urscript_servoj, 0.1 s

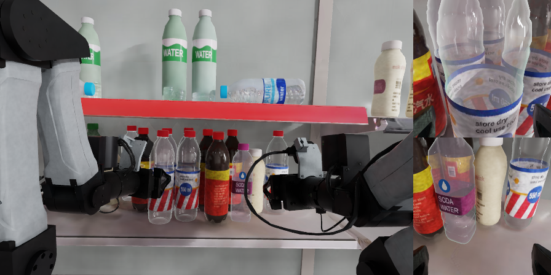R joints 6 53 5 36 -11 -2, 298 -170 130, 94 28 -21, 28 -96 0, 85. L joints -6 90 14 69 17 2, 365 140 128, 91 -39 -11, -40 -92 0, 79. Camera -252 -1 297, 99 1 -10, 2 -100 2
servoj([0.0971, 0.9226, 0.0802, 0.6266, -0.1845, -0.0391]) # right
rq_move(35) # right
servoj([-0.1121, 1.5734, 0.2525, 1.2064, 0.2948, 0.0288]) # left
rq_move(51) # left

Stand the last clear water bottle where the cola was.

rq_move(34) # right
servoj([-0.0654, 1.3766, 0.1702, 1.0038, 0.3488, 0.0545]) # left
rq_move(14) # left
